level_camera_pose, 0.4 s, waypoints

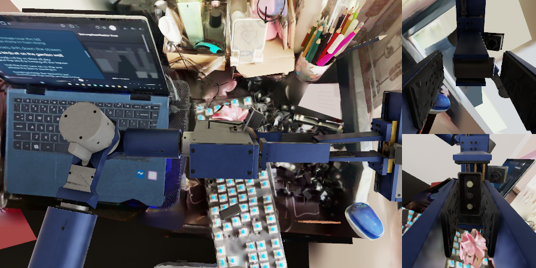R 166 408 106, -100 3 -2, -3 -51 86, 16. L 149 406 107, 100 0 -3, -2 -86 -52, 49. Camera 592, -3 95 30, 100 3 0
R542602277400503498497449586016 L537601277600500497498414448049

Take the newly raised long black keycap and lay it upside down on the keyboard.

R542602276400503498497448586004 L537601277600500497498415448022
